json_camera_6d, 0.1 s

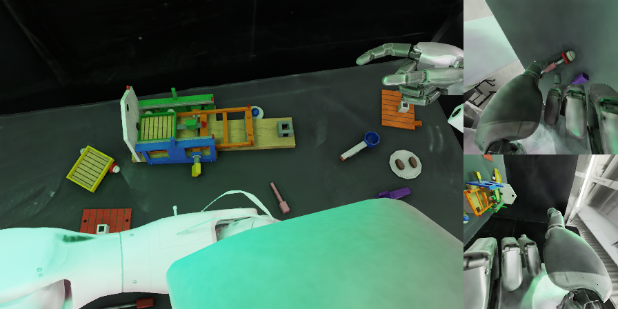R 246 -131 595, -96 27 2, 12 52 -85, 81, tips -59 -49 200, -58 -147 201, -25 -78 97, -5 -81 92, 14 -86 82. L 90 242 734, -20 51 83, 83 -36 42, 30, tips -47 76 196, -47 114 196, -27 76 99, -5 78 94, 13 84 84. Camera 799, 0 -42 -91
{"right": {"position": [0.246, -0.131, 0.595], "rotation": [0.241, 0.813, 0.530, 0.122, 0.516, -0.848], "gripper": 0.081, "thumb": [-0.059, -0.049, 0.200], "index": [-0.058, -0.147, 0.201], "middle": [-0.025, -0.078, 0.097], "ring": [-0.005, -0.081, 0.092], "little": [0.014, -0.086, 0.082]}, "left": {"position": [0.090, 0.242, 0.734], "rotation": [-0.515, -0.780, 0.355, 0.832, -0.356, 0.425], "gripper": 0.030, "thumb": [-0.047, 0.076, 0.196], "index": [-0.047, 0.114, 0.196], "middle": [-0.027, 0.076, 0.099], "ring": [-0.005, 0.078, 0.094], "little": [0.013, 0.084, 0.084]}}

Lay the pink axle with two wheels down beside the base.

{"right": {"position": [0.246, -0.131, 0.595], "rotation": [0.241, 0.813, 0.530, 0.122, 0.516, -0.848], "gripper": 0.083, "thumb": [-0.059, -0.050, 0.200], "index": [-0.058, -0.147, 0.201], "middle": [-0.025, -0.078, 0.097], "ring": [-0.005, -0.081, 0.092], "little": [0.014, -0.086, 0.082]}, "left": {"position": [0.090, 0.242, 0.738], "rotation": [-0.515, -0.781, 0.352, 0.832, -0.357, 0.425], "gripper": 0.029, "thumb": [-0.047, 0.075, 0.196], "index": [-0.047, 0.115, 0.196], "middle": [-0.027, 0.076, 0.099], "ring": [-0.005, 0.078, 0.094], "little": [0.013, 0.084, 0.084]}}
